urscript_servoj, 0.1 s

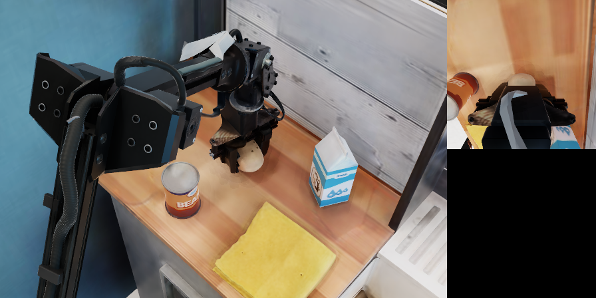R joints 18 34 -3 1 62 -61, 368 118 29, -4 -1 -100, 98 -20 -4, 35. Camera 22 -177 600, 45 43 -78, 69 -72 0
servoj([0.3088, 0.5972, -0.0506, 0.0104, 1.0762, -1.0667])
rq_move(90)

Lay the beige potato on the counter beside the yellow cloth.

servoj([0.2841, 0.4193, 0.2243, 0.0064, 0.9446, -1.3941])
rq_move(255)
